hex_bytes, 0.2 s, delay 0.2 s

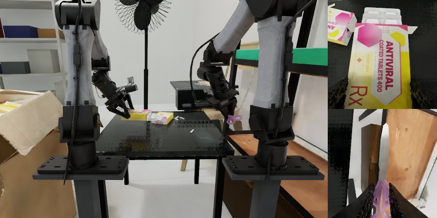R 251 216 711, 40 91 16, 89 -42 19, 23. L -139 211 730, 63 77 -6, -8 -1 -100, 71. Camera 280, 0 26 97, 100 1 0

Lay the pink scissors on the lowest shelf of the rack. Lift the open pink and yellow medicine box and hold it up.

77083B9E4808803802CF88478147FB83D82F7AB4CA
